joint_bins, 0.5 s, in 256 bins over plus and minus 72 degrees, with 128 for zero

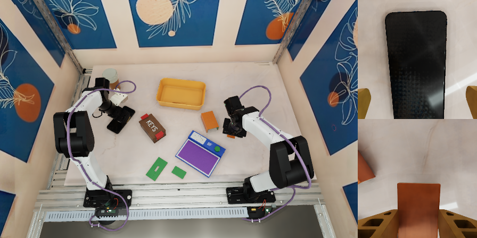R joints 16 82 51 -45 8 31, 274 -256 68, 24 -7 -97, -29 -96 0, 36. L joints 2 107 76 -47 8 32, 390 298 61, 21 -13 -97, -51 -86 0, 93. Camera -172 -12 961, 51 0 -86, -2 -100 -2

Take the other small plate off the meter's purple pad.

125 131 124 136 127 125 70 128 128 128 128 128 128 255
